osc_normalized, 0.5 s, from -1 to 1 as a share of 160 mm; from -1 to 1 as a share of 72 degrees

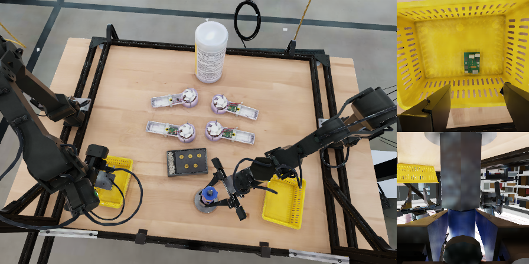R -246 -28 101, -47 85 -25, -87 -49 0, 34. L -225 294 91, 1 1 -100, -99 12 -1, 45. Camera -317 -8 790, 37 2 -93, 9 -100 1

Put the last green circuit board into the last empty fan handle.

[0.002, -0.002, 0.075, 0.001, 0.000, -0.004, 1.00, -0.002, 0.002, -0.069, -0.004, 0.007, 0.003, -0.11]
